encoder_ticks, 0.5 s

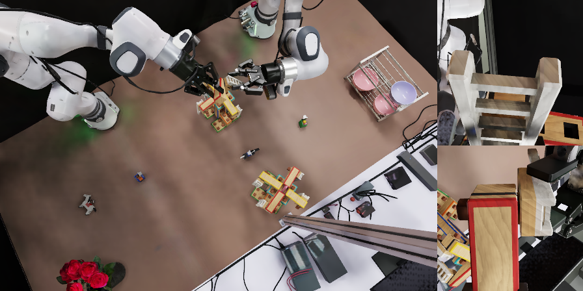R joints 48 -19 3 -124 -34 152 -80, 413 -50 554, 68 43 -60, 12 74 66, 31. L joints -29 1 1 -120 -99 96 -54, 396 28 524, -30 -95 9, 95 -29 7, 49. Camera 724 -233 1329, -19 12 -97, 53 85 0
2597,1836,2081,635,1656,3780,1135,31,1715,2063,2055,681,919,3136,1438,49

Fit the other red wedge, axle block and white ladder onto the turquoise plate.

2596,1841,2082,639,1653,3779,1141,0,1739,2057,2081,671,947,3095,1445,48
